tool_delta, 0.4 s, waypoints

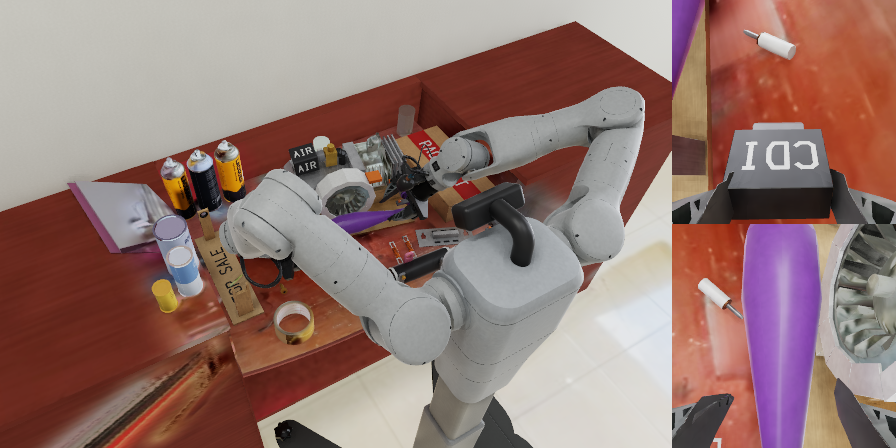R 127 1047 940, -62 78 8, -27 -30 92, 54. L -85 1090 824, 38 84 39, 19 34 -92, 44. Camera 1178, 0 76 65, 100 0 0

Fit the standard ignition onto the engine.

R500500500500500500499 L416445478477450505456
